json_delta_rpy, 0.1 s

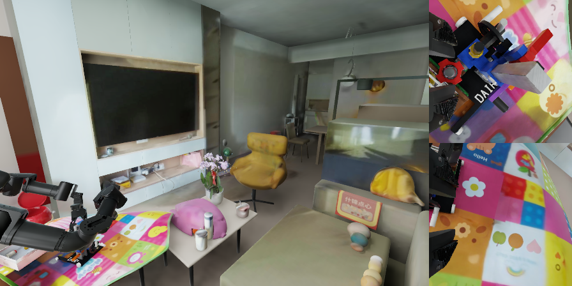R 515 -129 239, 35 38 -86, 27 -92 -29, 46. L 418 32 129, -27 -31 -91, -79 61 3, 39. Camera -243 -1218 1021, 89 39 -24, 41 -91 0

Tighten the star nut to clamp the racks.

{"left": {"position": {"x": 0.2, "y": -0.4, "z": 0.0}, "rotation": {"roll": 0.4, "pitch": -0.1, "yaw": 3.9}, "grip": 0.48}}
